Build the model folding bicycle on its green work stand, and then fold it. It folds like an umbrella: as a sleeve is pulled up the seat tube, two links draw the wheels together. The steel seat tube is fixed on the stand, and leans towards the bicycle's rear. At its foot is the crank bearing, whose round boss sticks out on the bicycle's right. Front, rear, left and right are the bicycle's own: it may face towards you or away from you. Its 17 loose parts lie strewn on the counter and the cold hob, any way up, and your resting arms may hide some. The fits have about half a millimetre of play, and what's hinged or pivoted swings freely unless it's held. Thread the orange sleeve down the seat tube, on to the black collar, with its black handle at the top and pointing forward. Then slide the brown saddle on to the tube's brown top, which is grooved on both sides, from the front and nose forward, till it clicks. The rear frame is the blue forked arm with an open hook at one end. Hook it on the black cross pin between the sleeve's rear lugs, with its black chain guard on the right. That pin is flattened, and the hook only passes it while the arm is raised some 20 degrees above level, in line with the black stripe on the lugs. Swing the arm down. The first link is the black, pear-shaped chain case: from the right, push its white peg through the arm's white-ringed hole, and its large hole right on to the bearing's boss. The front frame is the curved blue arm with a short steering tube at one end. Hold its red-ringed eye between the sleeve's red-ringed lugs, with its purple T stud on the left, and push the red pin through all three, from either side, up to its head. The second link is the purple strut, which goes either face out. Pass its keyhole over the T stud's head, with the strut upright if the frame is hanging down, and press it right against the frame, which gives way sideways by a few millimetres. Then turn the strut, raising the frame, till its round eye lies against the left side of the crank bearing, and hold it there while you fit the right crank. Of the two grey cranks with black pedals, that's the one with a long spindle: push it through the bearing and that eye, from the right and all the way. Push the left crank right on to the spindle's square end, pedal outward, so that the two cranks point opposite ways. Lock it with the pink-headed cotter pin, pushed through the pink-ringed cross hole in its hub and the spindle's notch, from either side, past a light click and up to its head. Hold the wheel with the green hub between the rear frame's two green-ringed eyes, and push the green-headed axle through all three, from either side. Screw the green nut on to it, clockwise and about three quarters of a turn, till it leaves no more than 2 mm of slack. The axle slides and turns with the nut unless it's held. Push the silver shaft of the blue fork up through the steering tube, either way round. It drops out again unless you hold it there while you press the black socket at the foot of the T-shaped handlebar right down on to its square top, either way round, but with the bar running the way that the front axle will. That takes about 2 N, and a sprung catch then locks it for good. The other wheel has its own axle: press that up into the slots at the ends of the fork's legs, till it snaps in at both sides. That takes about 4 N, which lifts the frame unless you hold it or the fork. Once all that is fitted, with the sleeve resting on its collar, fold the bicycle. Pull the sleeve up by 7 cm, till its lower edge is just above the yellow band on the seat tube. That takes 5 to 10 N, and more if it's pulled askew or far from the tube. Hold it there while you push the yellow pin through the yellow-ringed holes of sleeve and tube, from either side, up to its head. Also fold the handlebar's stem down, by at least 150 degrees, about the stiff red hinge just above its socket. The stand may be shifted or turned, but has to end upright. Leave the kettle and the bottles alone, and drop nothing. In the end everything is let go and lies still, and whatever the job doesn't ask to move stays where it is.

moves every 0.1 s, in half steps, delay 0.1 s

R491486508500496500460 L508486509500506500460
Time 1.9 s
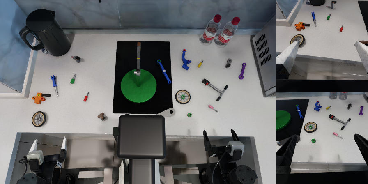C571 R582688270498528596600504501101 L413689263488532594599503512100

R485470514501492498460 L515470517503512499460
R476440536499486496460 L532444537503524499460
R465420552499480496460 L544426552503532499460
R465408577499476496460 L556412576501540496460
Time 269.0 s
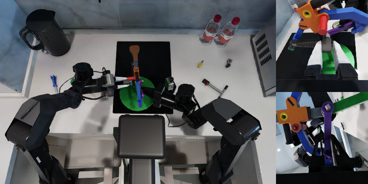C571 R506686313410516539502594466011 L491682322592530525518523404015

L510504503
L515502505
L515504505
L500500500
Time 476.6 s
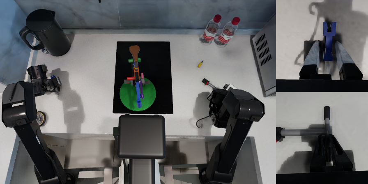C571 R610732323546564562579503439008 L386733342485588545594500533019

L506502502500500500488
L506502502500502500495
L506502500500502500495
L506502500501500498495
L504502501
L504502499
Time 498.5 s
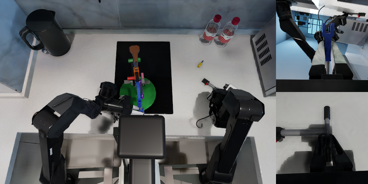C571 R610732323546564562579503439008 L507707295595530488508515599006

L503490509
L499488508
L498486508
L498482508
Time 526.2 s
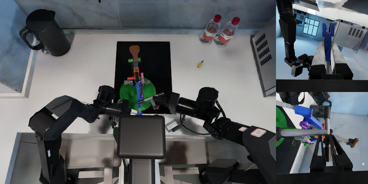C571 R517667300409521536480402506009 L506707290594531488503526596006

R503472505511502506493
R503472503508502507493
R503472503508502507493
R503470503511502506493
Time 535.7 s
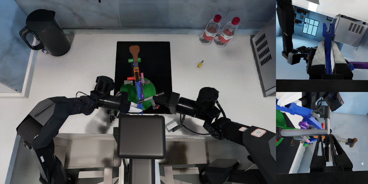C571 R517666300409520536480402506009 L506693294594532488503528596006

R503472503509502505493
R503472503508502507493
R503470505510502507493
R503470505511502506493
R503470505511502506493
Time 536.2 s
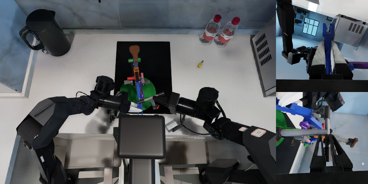C571 R518666300409521536480402506009 L506693295594532488503528596006

R503470503510502507493
R503470503510502507493
R503472505511502506493
R503472505509502505493
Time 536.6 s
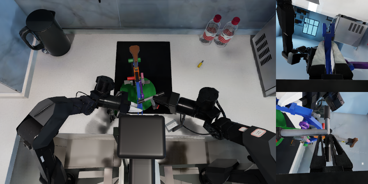C571 R518666300409520536480402506009 L506693295594532488503528596006

R503472503508502507493
R503470503508502507493
R503470505511502506493
R503472505511502506493
R503470503510502507493
R503472503508502507493
R503470503509502505493
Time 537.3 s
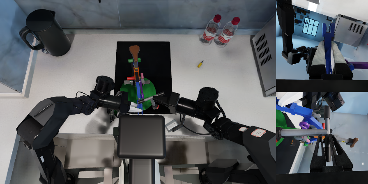C571 R518666300409520536480402506009 L506693295594532488503528596006

R503472503509502505493
R503470505510502507493
R503468505510502507493
R503470505511502506493
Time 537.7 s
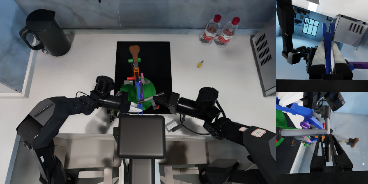C571 R518667300409521537480402506009 L506693295594532488503528596006

R503472503511502506493
R503470503510502507493
R503472503508502507493
R503470503508502507493
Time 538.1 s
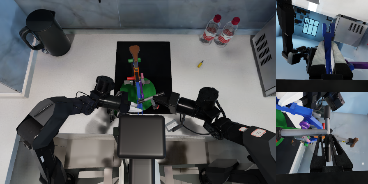C571 R518666300409521537480402506009 L506693295594532488503528596006

R503470503511502506493
R498464512509506505493
R493456521505512506493
R487430534503522509493
R484408543504530514493
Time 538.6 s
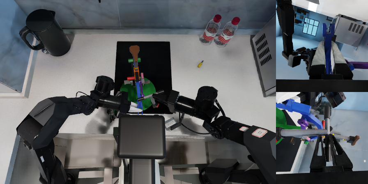C571 R517665303412523542479403510009 L506693295594532488503528596006

R485386541502534520493
R487374540502536521493
R490382526503530522493
R493394515503524522493
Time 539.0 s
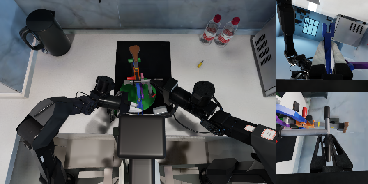C571 R515651312424521562489402519009 L506693295594532488503528596006

R493424502501512517493
R489444494501506515493
R486460491503502511493
R483468486501500509493
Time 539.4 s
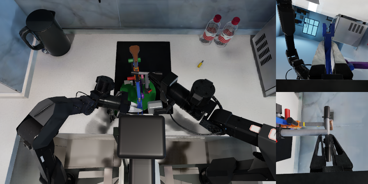C571 R512642312429519568496403522008 L506693295594532488503528596006

R483470486499500508493
R481468486501498511493
R485466489501498511493
R488468490501500509493
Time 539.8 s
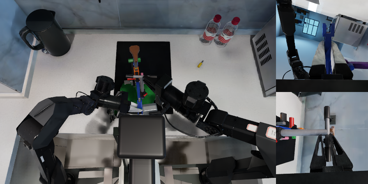C571 R508643310428521566495404526008 L506693295594532488503528596006

R494466494503502509493
R497466495505500510493
R503468499505502510493
R506468502505502510493
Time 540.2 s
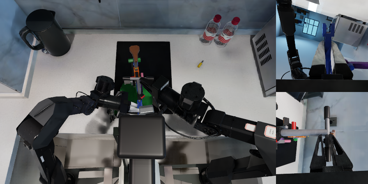C571 R506643308428522565495404527008 L506693295594532488503528596006

R506468502505502510493
R508468502505502510493
R508468502505502510493
R508468502505502510493
R508468502505502510493
R508468502505502510493
R505474504504502508493
R506480502503502505493
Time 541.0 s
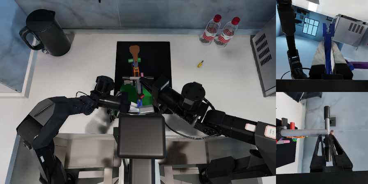C571 R506641308427521566496404527008 L506693295594532488503528596006

R502488501
R503494499
R503494499
R503496499
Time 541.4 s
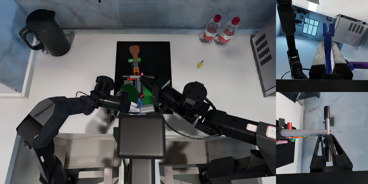C571 R506640308427519566498403526008 L506693295594532488503528596006

R503496499
R503496499
R502494501
R502494501
R503496499
R503496499
R503496499
R502494501
R502494501
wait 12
R500508500
R499514502498498499493
R497524501494498498493
R497530503493498496493
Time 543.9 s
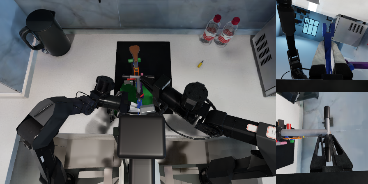C571 R506640308426518565499403526008 L506693295594532488503528596006

R497524503495498496493
R499518504
R499514502
R499512502
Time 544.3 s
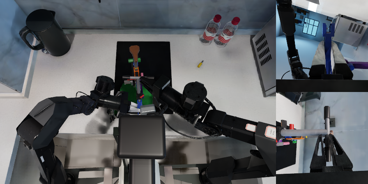C571 R506641308426519564499404528008 L506693295594532488503528596006

R499510502
R499510502
R499510502
R499510502
R499510502
R499510502
R499510502
R499506502
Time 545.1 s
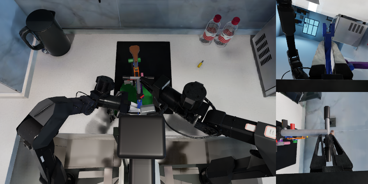C571 R506642308426520564498404528008 L506693295594532488503528596006

hold
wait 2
R496500499501500498493
R494500498503498497493
R496500499
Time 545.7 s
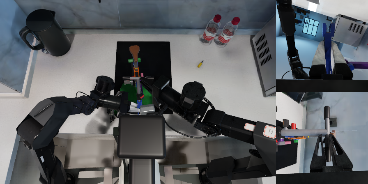C571 R506643309426521564497404528008 L506693295594532488503528596006

R498502499
R501504498
R501504496
R499504496
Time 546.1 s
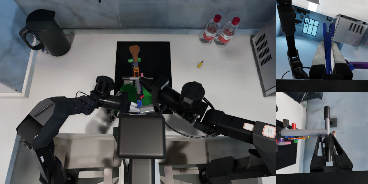C571 R505644309426521564497404528009 L506693295594532488503528596006

R497502497
R500500500
R504500501
R503500499
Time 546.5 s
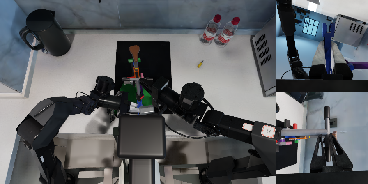C571 R505644308426521564497404528008 L506693295594532488503528596006

R502500494
R499500496
R495504494
R498504499
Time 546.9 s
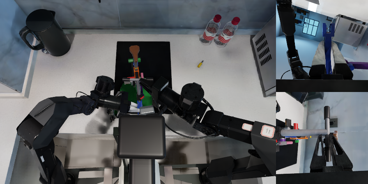C571 R505645308426521564497404528008 L506693295594532488503528596006

R499504502
R504502501
R503502497
R501502496
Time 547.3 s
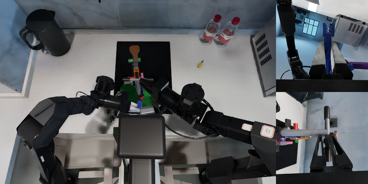C571 R506645308426521564497404528008 L506693295594532488503528596006

R498504493
R497502495
R499504497
hold
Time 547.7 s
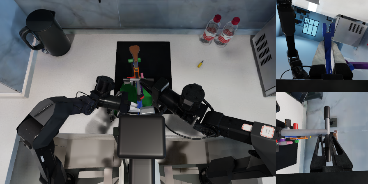C571 R506645308426520564497404527008 L506693295594532488503528596006

R501502498
R499502497
R499502497
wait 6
R499500497
R496498499501498498493
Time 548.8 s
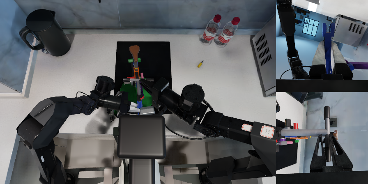C571 R506645308426521564497404527008 L506693295594532488503528596006

R498502499
R503508499
R503506499
R501508498
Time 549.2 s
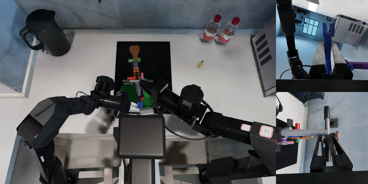C571 R505646307426521564496404527008 L506693295594532488503528596006

R501510498
R501512496
R499516496
R501514498
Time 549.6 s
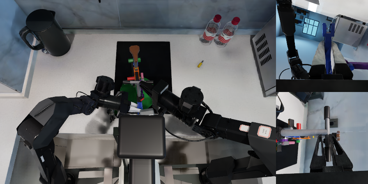C571 R506648307426520564496404526008 L506693295594533488503528596006

R501508498
R500504500
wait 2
R498510499 L500496500501500498495
R498516499497500497493 L500492500503500497495
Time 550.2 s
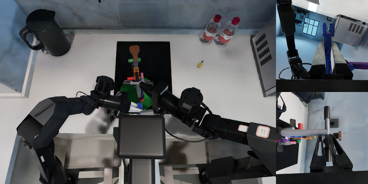C571 R506649307426520564496404526008 L506693295594532488503528596006

R497522497495498494493 L501488503
R497526497496498492493 L501484503503500497495
R497524497496498492493 L501484504
R497524497495498494493 L501484504
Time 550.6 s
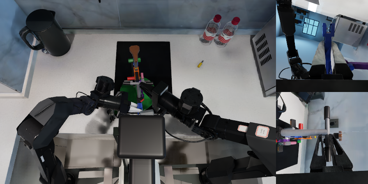C571 R506649306426520564496404526008 L506693295594532488503528596006

R497524497495498494493 L501484504
R497524497496498492493 L501484504506500495495
R498510499497500497493 L500492500503502499495
R501496503500500500493 L501502496498502499495
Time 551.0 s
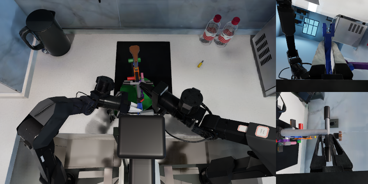C571 R506649306426520564497404526008 L506693295594533488503528596006

R503484505501502503493 L500510494496500501495
R505474506504502508493 L499520489494502505495
R505478504505502506493 L497520491494502505495
R505482506 L496516492494500505495
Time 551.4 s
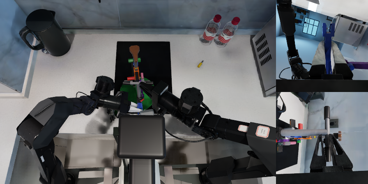C571 R505649307426520564496404526008 L506693295594532488503528596006

R503484505 L498514493
R503484505 L498512493
R503484505 L498512493
R503484505 L498512493
R503484505 L498512493
R503484503 L498512493
R503484503 L498512493
R503486505 L498512493
R505486506 L498512493
R503486505 L498512493
R503484503 L498512493
R503484503 L498512493
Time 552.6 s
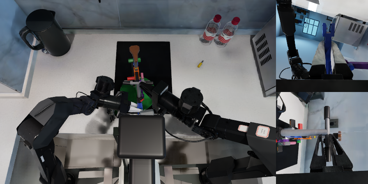C571 R505649307426520564496404526008 L506693295594532488503527596006

R503484503 L498510493
R503484505 L499510496
R505484506 L499508496
R505482506 L499508496
R503482505 L499508496
R503482503 L499508496
R503482503 L499508496
R505482506503502505493 L499508496
R505482506503502505493 L499506496
R505480506503502505493 L499504497
R505480504503502505493 L499504497
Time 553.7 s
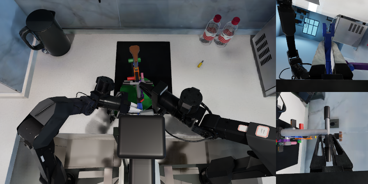C571 R505649306426521563496404527009 L506694294594532488503528596006

R505480504505502506493 L499506497
R503482503505502506493 L499506497
R503484503503502505493 L501502498497500501514
R503488503 L502498501498500499510
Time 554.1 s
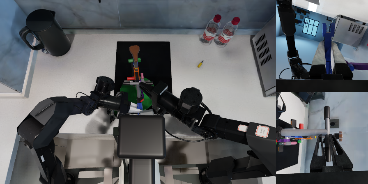C571 R505649307426521564496404527009 L506694294594533488503529596007

R503488503 L501496503500500500506
R503492503 L502486507
R503490503 L493482508506500495500
R501490503 L488478511506500495500
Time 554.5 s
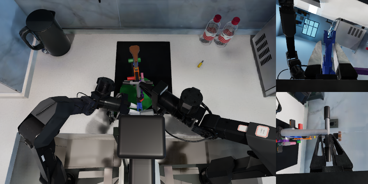C571 R505649307426520564497404526009 L505696293593534486503532595015

R501490503 L473478519511498497500
R503492503 L460474527520498498500
R503492503 L442486545539498504500
R503492503 L429500557553500511500
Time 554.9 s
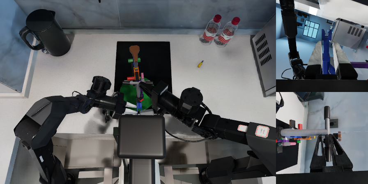C571 R505648307425520564497404526008 L499696295592536487504525597015

R503492503 L415522570569504520540
R503492503 L409536576581510528540
R503492503 L397542574583518537540
R503492503 L390542568581524542540
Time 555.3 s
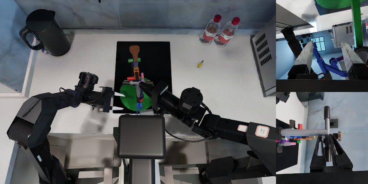C571 R505648307425520564497404526008 L482703306584554502513476596053

R503492503 L383540559573532546537
R503492503 L377538551568538551522
R502494501 L370534541561544553508
R502494501 L366532531553548557500
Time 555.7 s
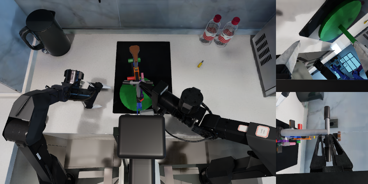C571 R505648307425519564497403526008 L459713315564576514552444564096

R501496503 L362528519543554558500
R501496503 L360522510536560558500
R501496503 L358516499524564556500
L359512489515568557500
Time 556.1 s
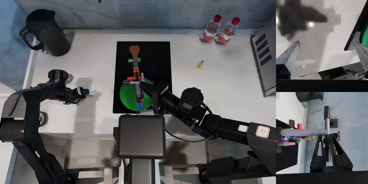C571 R505648307425519564497403526008 L432721315535592516591462515097

L360504477506572552500
L365498468499574550500
L366492460490574545500
L370486453483576541500
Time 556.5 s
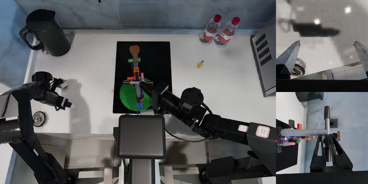C571 R505648307425519564498403526008 L405723308505600504591497459097

L382482448477570533500
L395478446473566525500
L423478459478548516500
L444482472484532512500
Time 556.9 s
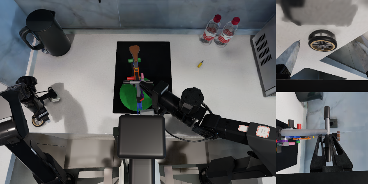C571 R506648307425519564498403526008 L384721295483598488558500419097

L468486490494518506500
L482490503501506504500
L491492510
L493492510
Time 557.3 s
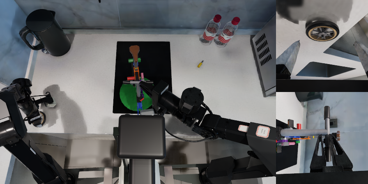C571 R506648307426519564498403526008 L379720291479596483549496413097

L494494511
L494494511
L494494511
L493492510
L494492511
L495494509
L495494509
L495494509
L495494509
L495494509
L496496507
L497498503
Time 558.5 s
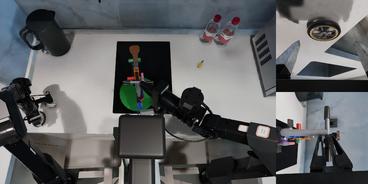C571 R506648307426519564498403526008 L379720292478596484548496412097

hold
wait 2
R499502497 L496512499
R499504497499498497493 L493526496
R499506497 L490544491
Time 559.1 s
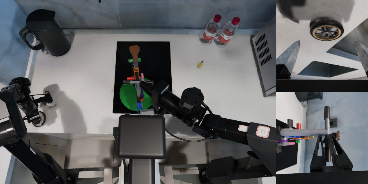C571 R506648307426519564498403526008 L378720293477596486548499412097

R499506497 L488560486
R499504497 L488556484
R499504497 L492546485
R499504497 L497530491
